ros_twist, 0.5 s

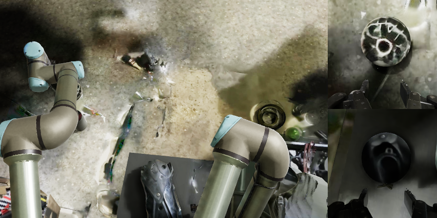R 276 -165 43, -7 -1 -100, -19 98 0, 62. L 772 636 96, 4 4 -100, -99 13 -3, 56. Camera 60 -14 1724, 37 5 -93, 14 -99 0

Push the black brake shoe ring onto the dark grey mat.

right_twist: {linear: {x: 0.117, y: -0.007, z: 0.193}, angular: {x: -0.18, y: -0.01, z: -0.31}}
right_gripper: {position: 0.062}
left_twist: {linear: {x: 0.000, y: 0.000, z: 0.000}, angular: {x: 0.00, y: 0.00, z: 0.00}}
left_gripper: {position: 0.056}
